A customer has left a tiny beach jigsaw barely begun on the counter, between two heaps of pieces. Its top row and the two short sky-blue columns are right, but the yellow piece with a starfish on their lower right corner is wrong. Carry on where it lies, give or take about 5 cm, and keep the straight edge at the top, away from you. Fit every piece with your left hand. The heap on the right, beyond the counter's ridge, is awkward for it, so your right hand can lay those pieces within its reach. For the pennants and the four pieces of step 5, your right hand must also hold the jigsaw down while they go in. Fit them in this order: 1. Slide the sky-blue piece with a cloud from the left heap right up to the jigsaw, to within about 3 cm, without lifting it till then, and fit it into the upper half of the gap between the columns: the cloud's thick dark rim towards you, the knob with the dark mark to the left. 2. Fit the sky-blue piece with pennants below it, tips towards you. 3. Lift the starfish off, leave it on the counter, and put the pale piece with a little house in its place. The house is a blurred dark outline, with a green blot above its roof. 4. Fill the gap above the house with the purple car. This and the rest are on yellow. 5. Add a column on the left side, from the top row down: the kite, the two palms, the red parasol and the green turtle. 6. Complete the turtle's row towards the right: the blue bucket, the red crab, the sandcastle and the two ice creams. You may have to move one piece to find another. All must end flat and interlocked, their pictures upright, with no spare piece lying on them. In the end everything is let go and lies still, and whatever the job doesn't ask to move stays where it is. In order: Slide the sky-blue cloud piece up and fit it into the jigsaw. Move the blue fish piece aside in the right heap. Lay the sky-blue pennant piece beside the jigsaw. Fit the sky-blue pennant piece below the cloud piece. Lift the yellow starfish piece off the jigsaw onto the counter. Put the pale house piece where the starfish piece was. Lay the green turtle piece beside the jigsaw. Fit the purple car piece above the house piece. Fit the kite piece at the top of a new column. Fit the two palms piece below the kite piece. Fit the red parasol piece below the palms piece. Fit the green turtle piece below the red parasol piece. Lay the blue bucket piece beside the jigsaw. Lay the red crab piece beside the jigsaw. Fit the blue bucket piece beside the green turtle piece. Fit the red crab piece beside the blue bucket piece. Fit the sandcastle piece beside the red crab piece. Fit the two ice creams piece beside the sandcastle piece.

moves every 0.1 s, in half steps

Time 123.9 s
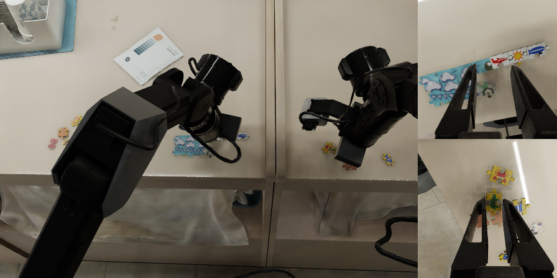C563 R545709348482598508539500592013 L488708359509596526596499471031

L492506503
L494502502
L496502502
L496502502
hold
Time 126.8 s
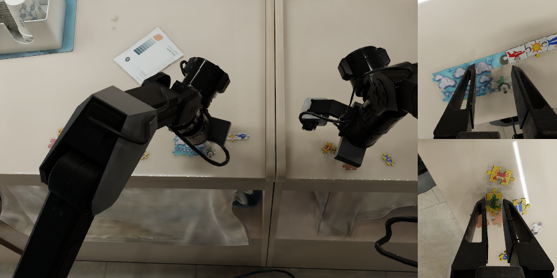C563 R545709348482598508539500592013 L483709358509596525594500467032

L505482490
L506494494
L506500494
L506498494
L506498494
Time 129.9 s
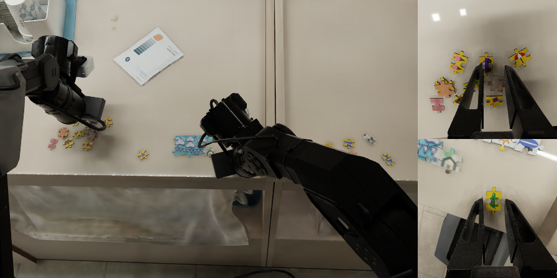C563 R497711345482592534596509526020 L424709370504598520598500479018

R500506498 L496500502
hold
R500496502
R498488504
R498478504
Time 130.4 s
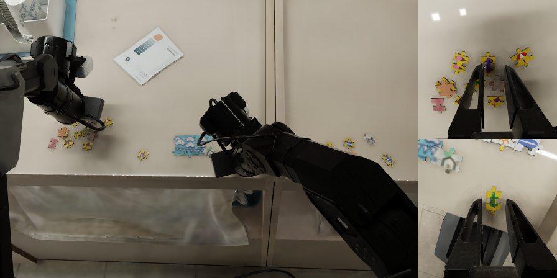C563 R497711345483593534596508526020 L424709370504598520598500479018

R498472502
R500480500
R498486502
R500494502
hold
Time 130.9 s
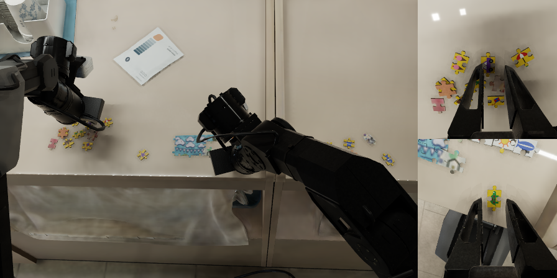C563 R496708345483593534596508526020 L424709370504598520598500479018

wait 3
R506490506502492502500
R513482509502482504500
R521478513500480504500
R527478516500482502500
R527486512502480504500 L494506498
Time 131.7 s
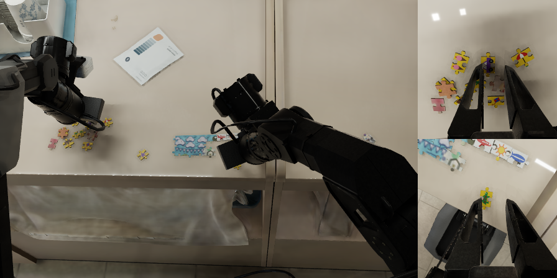C563 R499703347475591532590510542020 L424709370504598520598500479018

R527492508504476506500 L490510499
R531496508504476506500 L490510499
R533494510504476506500 L496510498
R533494510504476506500 L500510500
R531494512504476506500 L502512500
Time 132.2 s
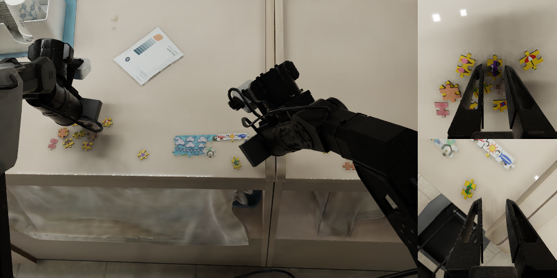C563 R505701349463589528576512564020 L422711370504598520598500479018

R531496508508478505500 L502510498
R530500506510478505500 L502508498
R532502500510478505500 L500504500500502500492
R532502502511478507500 L502504498500502500492
R532502502511478507500 L502504498498500500495
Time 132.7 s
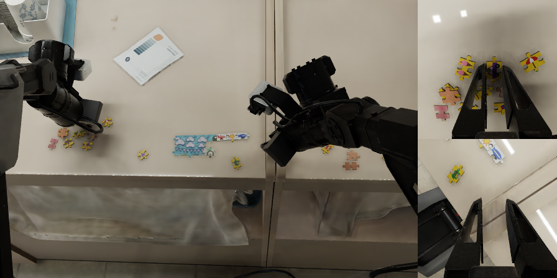C563 R512701350452583527559508580020 L422712370504598521598500478014

R530502504510480505500 L502504498
R522502500506488504500
R518502499506490504500 L502498498498500500506
R516500499508488503500 L500492502
R518500499506490504500 L500490502
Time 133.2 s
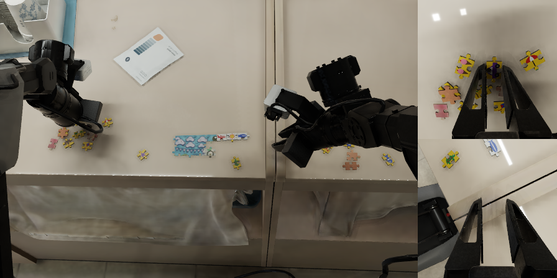C563 R516700351446580527549504587020 L422712370504598520598500478014

R518500499506490504500 L500486502
R518500499508490503500 L500480502
R518500499508490503500 L500474506
R512502499504494502500 L500480506
R506502500 L501484508
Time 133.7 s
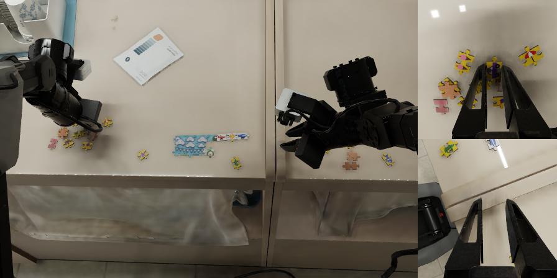C563 R519700351442577527541500591020 L422711369504598517598500478014

L502484506
L500486506
L500486506
L500486506
L500488506
L500494504
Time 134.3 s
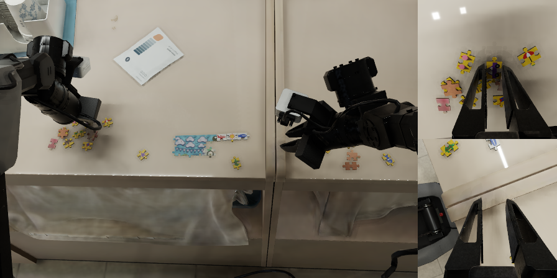C563 R519700350441577526541500591020 L422709370504598519598500478014

hold
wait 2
L528492500500518500500
L554484502500536500500
L586484502500552498500
L600490499500562498500
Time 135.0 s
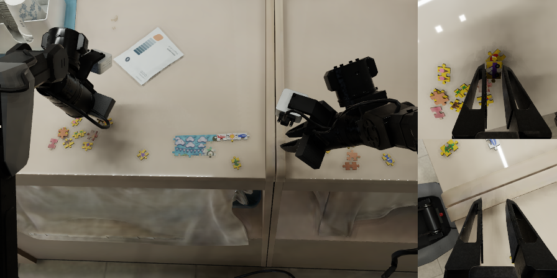C563 R519700350441577526541500591020 L433705370510598518588500452014

L620498489500574498500
L631508481500580498500
L636508470500582496500
L634508462500584496500
L617506459502574496500
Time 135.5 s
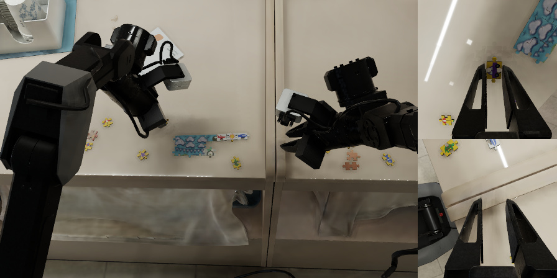C563 R519700350441577526541500591020 L461705365521597508540499408014

L607508460502566494500
L587506462502556494500
L574508465502548496500
L544516475500526498500
L525524484500506500500
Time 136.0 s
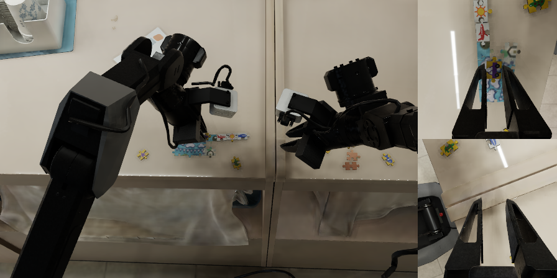C563 R519700350441577526541500591020 L482705357527596500496501400014

L511528491
L507524491
L506514496
L502510496
L500510496
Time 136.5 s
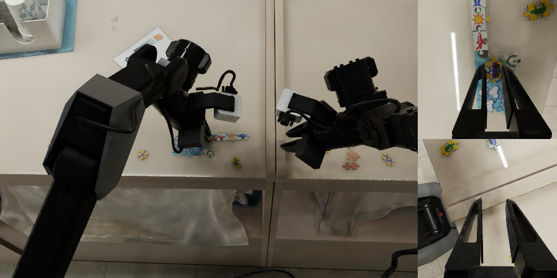C563 R519700350441577526541500591020 L483708356528596500496501400014

L502508498
L502506498
L502506498
L502506500
L500504498
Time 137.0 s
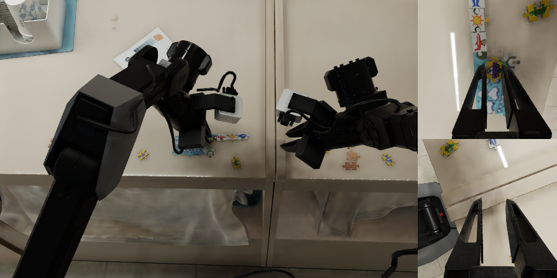C563 R519700350441577526541500591020 L484709356527596500496501400014

hold
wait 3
L502502500500502500500
L504506500
L504510498
L504514496
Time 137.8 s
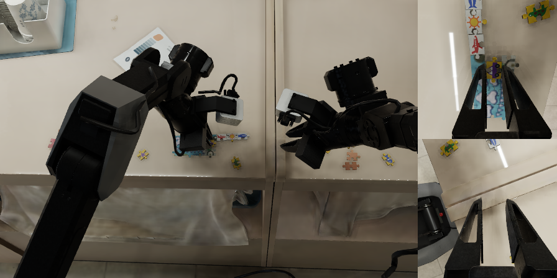C563 R519700350441577526541500591020 L484710355527596499495500400014

L504508498
L502504498
hold
hold
L498504498
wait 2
L500494502
L502486504
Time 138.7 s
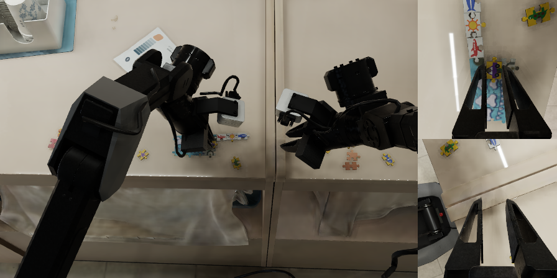C563 R519700350441577526541500591020 L485710355527596499495500400014

L492480507
L483476511
L484488507
L492498505
L502502500
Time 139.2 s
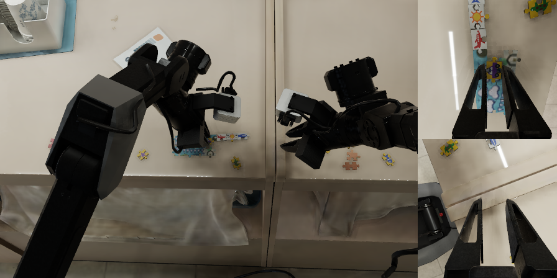C563 R519700350441577526541500591020 L483709356527596499495500400014

L504504500
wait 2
L502496500
L502496500
L502496500
L502496500
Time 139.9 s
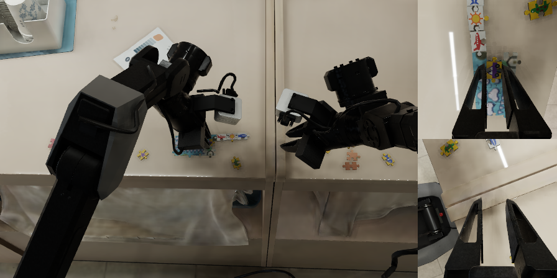C563 R519700350441577526541500591020 L483710356527596499495500400014

hold
hold
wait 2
L502504500
L504508498
L504510496
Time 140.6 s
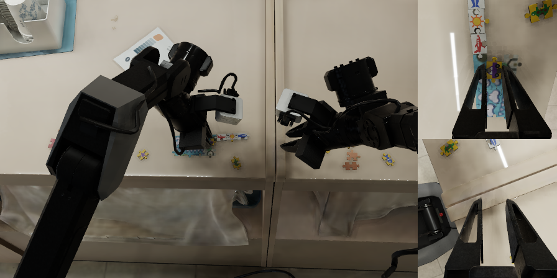C563 R519700350441577526541500591020 L484710356527596499495501400014

L504512494
L502508498
L502504498
hold
hold
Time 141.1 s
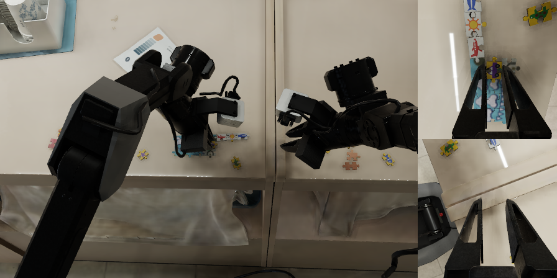C563 R519700350441577526541500591020 L484711355527596499495501400014

L500502500498500500514
hold
L498500500500500500496
L498502500500500500490
L498500500500500500495
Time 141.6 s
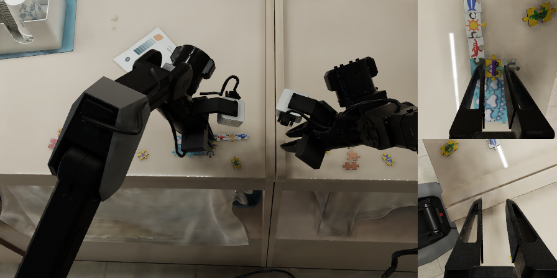C563 R519700350441577526541500591020 L485711355527596499495501400017

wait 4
L500500500
L502492502
L502484506
L506488504502500500490
L508496501500500500490
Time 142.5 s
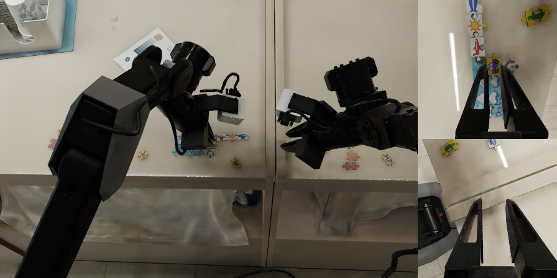C563 R519700350441577526541500591020 L485709355527596499495500400010

L504506498
L504512498
L504516498
L502518498
L502514498
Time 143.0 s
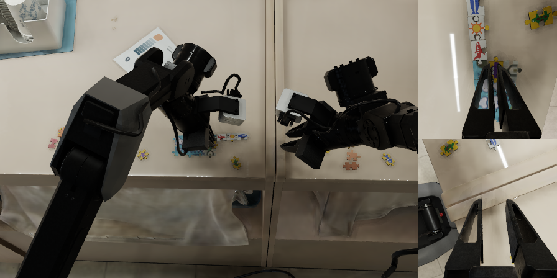C563 R519700350441577526541500591020 L485711356527596499495501400004

L502510498
L504496500
L506486502
L488478501500500500530
L472472504502500498530
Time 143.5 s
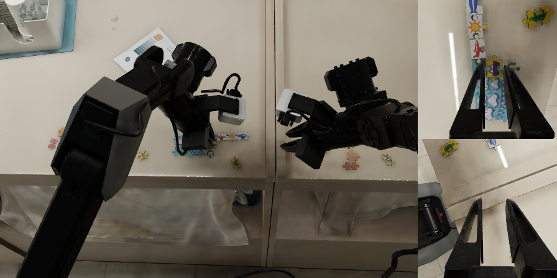C563 R519700350441577526541500591020 L484709355527596498495500400024

L476478504502500500517
L488486507
hold
hold
hold
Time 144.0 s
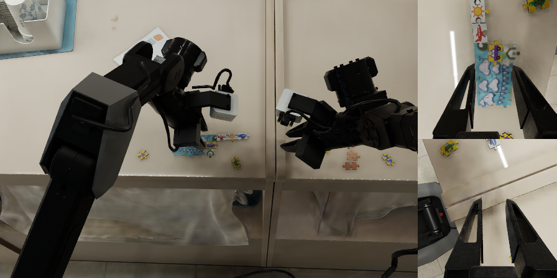C563 R519700350441577526541500591020 L482707356527596499495501400033

R485502515500498500500 L477498510498482502490
R472504532500494500500 L455494517496464504490
R444506554502488500500 L426492527498448506494
R420508564500482500500 L412490532500438506500
R418506554502480502500 L394492526498426506500
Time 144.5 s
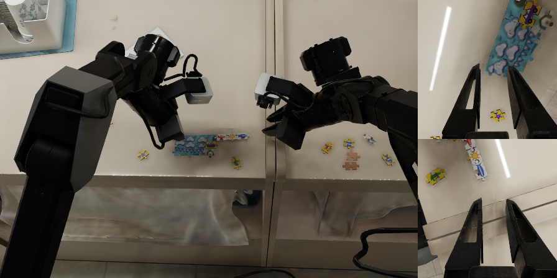C563 R509702360440577521533500594020 L468707361522597506535498407024

R431504541502484502500 L381494521496416506500
R455516515502492500500 L372494509498412504500
R470528496 L372496503500412504500
R481532483 L383496490500420502500
R485530483 L397496485502428502500
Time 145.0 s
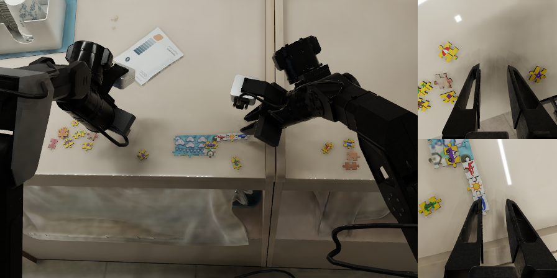C563 R501707362438577518528500596020 L439706362509598517590499457024

R491518491 L412496480502440502500
R494506496 L426496481502448500500
R498502498 L451506487502470500500
L471514494500492500500
L484518497
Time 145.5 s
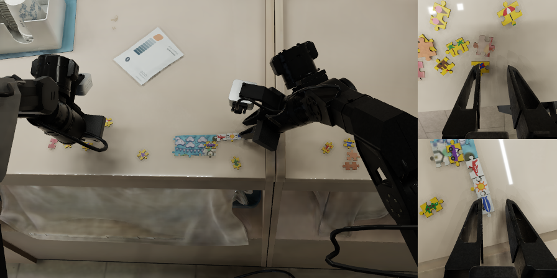C563 R500708361438577518528500596020 L426707359504598520599499484024

L486516499
L490512497
L494508498
L498502502
hold
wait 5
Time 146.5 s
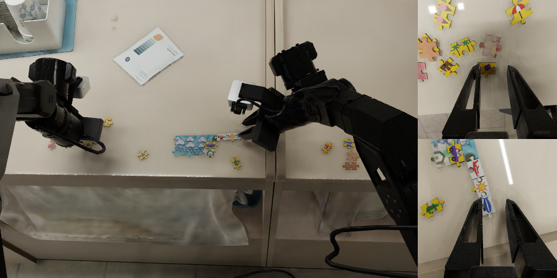C563 R500708361439577518528500596020 L425709359504598519599499485024

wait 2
L492506495
L485512489500502500500
L487512489
L496508494
L502508500
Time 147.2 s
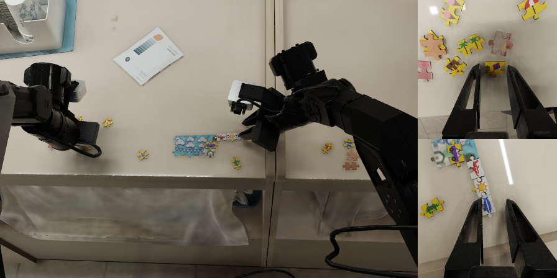C563 R500708361439577518528500596020 L422711358503598520599500484024

L502510498
L502510498
L502508498
L502506498500500500491
L502506498500500500491
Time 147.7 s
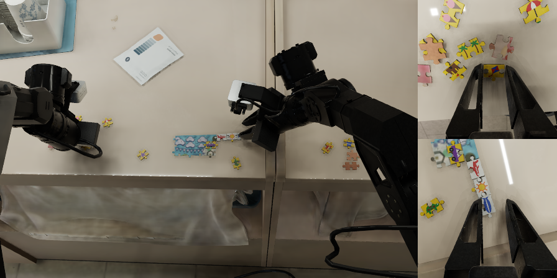C563 R500708361439577518528500596020 L422712358503598521599500484020

R496504496500500500480 L502506496498500500495
R491510493500500500480 L502506494
R493510492500498500493 L504500496
R496506496 L504494500498500500506
R500504500 L502490502
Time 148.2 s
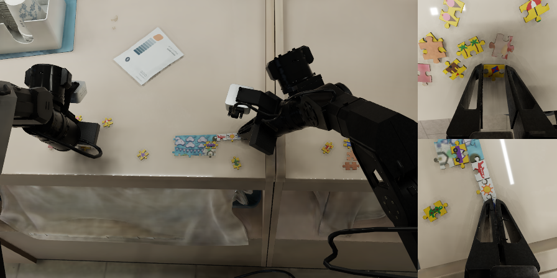C563 R499710360439577518528500596000 L422712358503598520599500484019

R500506500 L502486500
R502508496 L502482502
R504510496498500500500 L502478504
R502506496 L502482506
L503484508
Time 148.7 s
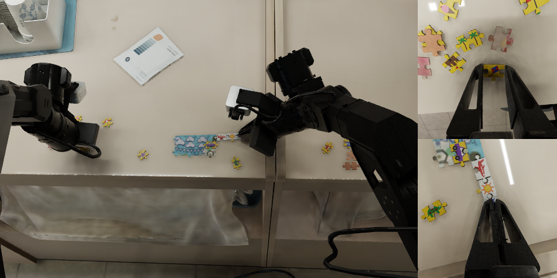C563 R499711360438577518528500596000 L422711357503598518599500484019

L502488506
L502488506
L502488506
L502490506
L502492504
L502496502
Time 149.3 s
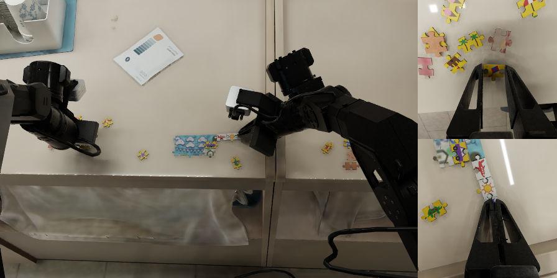C563 R499711360438577518528500596000 L422709357503598519599500484019

hold
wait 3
L525490508500498500500
L547484515500494500500
L588484522500494500500
L614490522498490500500
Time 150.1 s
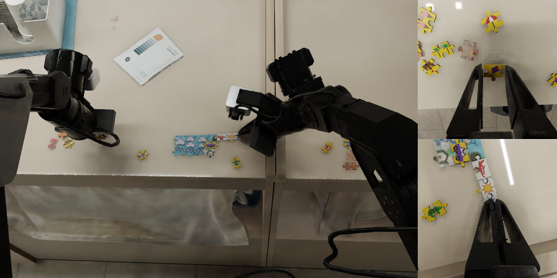C563 R499711360438577518528500596000 L434705361503598520600499492019

L631500515500492502500
L631508505500492502500
L606508498498494502500
L582508498500496502500
L546516495
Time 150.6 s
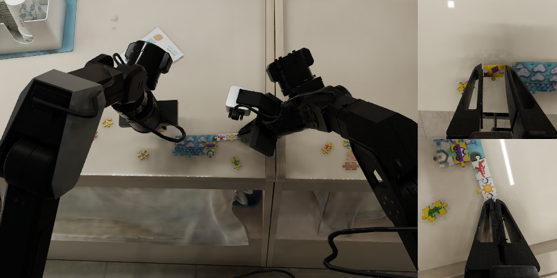C563 R499711360438576518528500596000 L461705362501598520600499499019

L519524489
L505526490
L501526490
L502520494
L500514496
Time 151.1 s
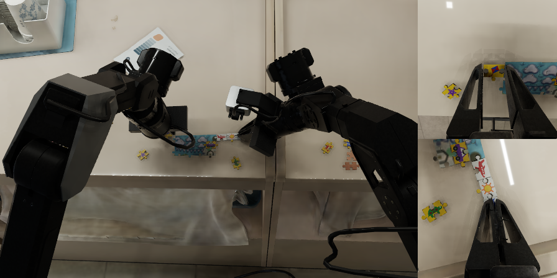C563 R499711360438576518528500596000 L463708361501598521600499499019

L498510498
L498508498
L496508498
L498506498
L498504498
hold
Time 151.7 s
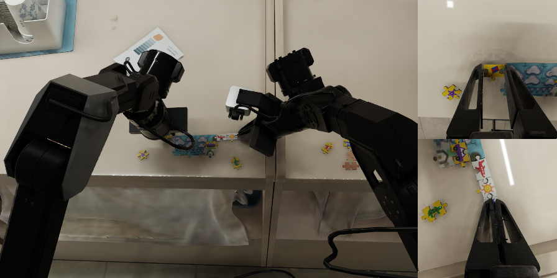C563 R499711360438576518528500596000 L463709361501598520600499499019

hold
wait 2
L502504498
L504508496
L506510494
L508512493
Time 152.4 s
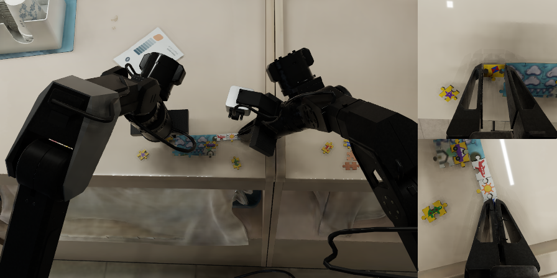C563 R499711360438576518528500596000 L464710360501598521600499499019

L506508496
L502504498
hold
hold
L500500498500500500514
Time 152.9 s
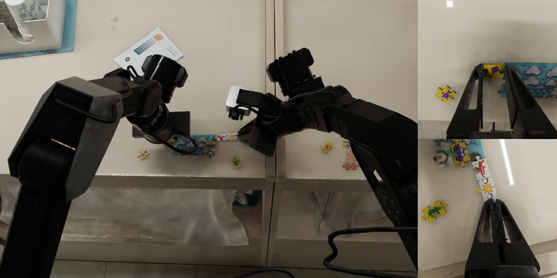C563 R499711360438576518528500596000 L464711360501598521600500499022

hold
L500498500500500500496
L502498500500500498490
L502498500500500498495
hold
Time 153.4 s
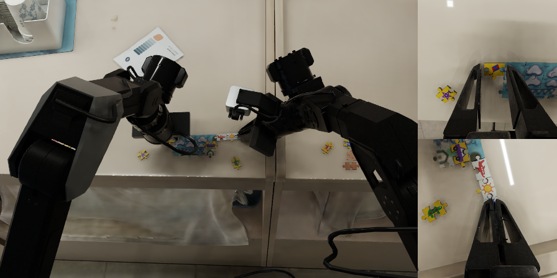C563 R499711360438576518528500596000 L464711360501598520600500499022

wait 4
L500492502
L502486506
L500488504500500500486
L498494504500500500486
L498504502500500500494
L498510502
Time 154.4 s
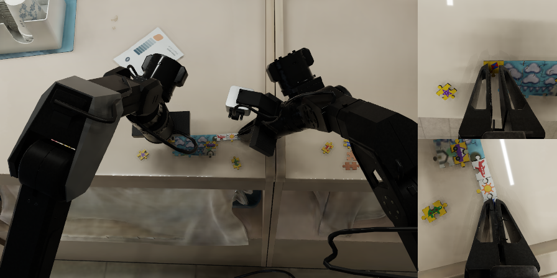C563 R499711360438576518528500596000 L464710360501598520600500499007

L498512502
L498514502
L496514500
L498510498
L498498502
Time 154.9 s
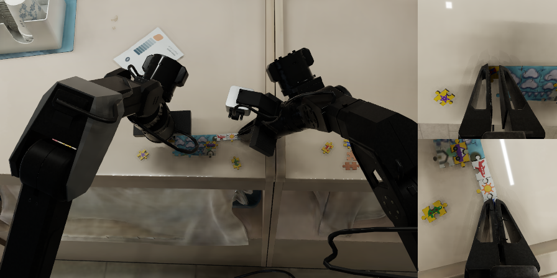C563 R499711360438576518528500596000 L465711360501598521600499499007

L500490504
L499480486498500502527
L498472470500500502527
L500476476500502500514
L503486492
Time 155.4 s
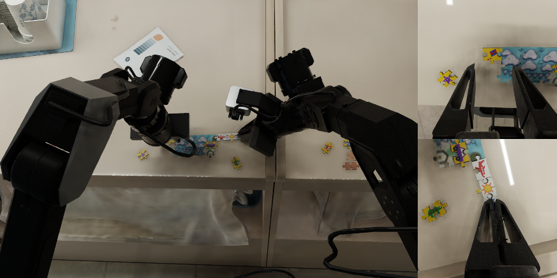C563 R499711360438576518528500596000 L464707357501598520600499499033

hold
hold
hold
L486496507498482498484
L473492512496462496484
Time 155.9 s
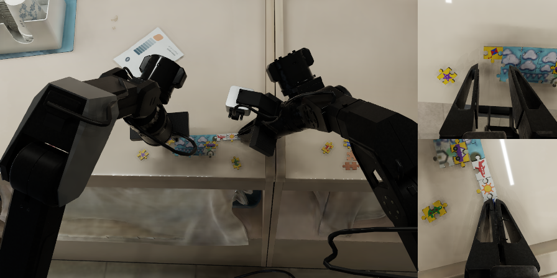C563 R499711360438576518528500596000 L464707357501598520600499503026

L453494517494444494491
L444494524494436494500
L432498525492424495500
L424500526494412494500
L418500524494410494500
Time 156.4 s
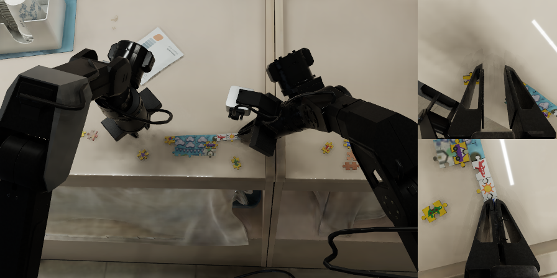C563 R499711360438576518528500596000 L451706361497599512578495563018

L415500520494412494500
L415500516494410496500
L417502512494410498500
L422502508494420498500
L428500505494428500500
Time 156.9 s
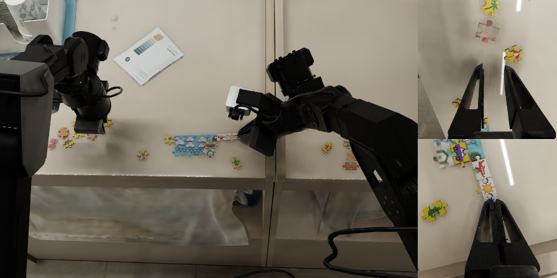C563 R499711360438576518528500596000 L430706364494600502502498600018

L438500502496438500500
L448500502498448500500
L462510499498472502500
L474518500498492502500
L484522499
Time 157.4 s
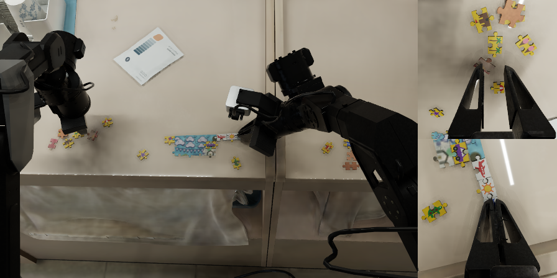C563 R499711360438576518528500596000 L421707365494600499473499596018

L486520501
L488514499
L492506499
L494502500
L494502500
L494502500
L494502500
